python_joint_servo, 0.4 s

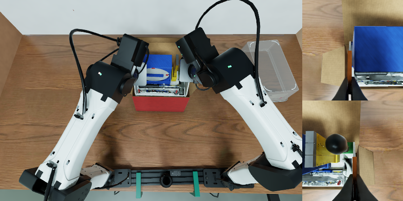R joints 36 98 111 -76 19 32, 347 -76 308, 56 -2 -83, -4 -100 0, 4. L joints -28 87 96 -66 -15 -20, 345 124 305, 60 -1 -80, -3 -100 -1, 4. Camera 32 53 820, 37 2 -93, 0 -100 -2
right.servo_j([0.620, 1.708, 1.942, -1.325, 0.338, 0.559])
right.gripper.move(0.004)
left.servo_j([-0.486, 1.510, 1.678, -1.154, -0.257, -0.353])
left.gripper.move(0.004)

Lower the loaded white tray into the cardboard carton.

right.servo_j([0.607, 1.696, 1.809, -1.253, 0.291, 0.590])
right.gripper.move(0.000)
left.servo_j([-0.470, 1.514, 1.561, -1.105, -0.212, -0.360])
left.gripper.move(0.000)
